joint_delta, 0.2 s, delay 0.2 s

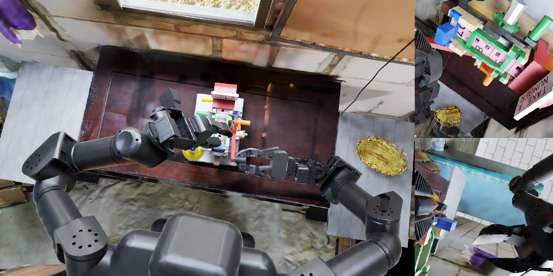R joints -61 -53 116 -77 -45 -68 30, 325 -82 205, -4 100 1, 95 4 31, 23. L joints -48 44 -52 -135 165 -23 74, 367 -17 293, 14 -62 -77, 57 -59 57, 37. Camera 148 -8 1376, 19 3 -98, 16 -99 0

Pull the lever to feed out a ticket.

R598547446604521457512494 L500500500500500500500501
